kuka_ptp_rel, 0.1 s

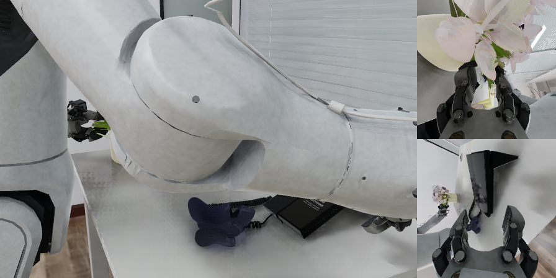R joints -51 -44 60 -54 15 -35 72, 473 -285 101, 26 84 -48, 34 -54 -77, 73. L joints 141 -76 -108 -95 -23 -54 -40, 166 320 109, 91 -42 -4, -4 -18 98, 31. Camera 9 -720 379, 39 87 -29, 91 -41 0

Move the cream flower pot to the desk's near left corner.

R: GRIP(74.5)
L: GRIP(20.0)
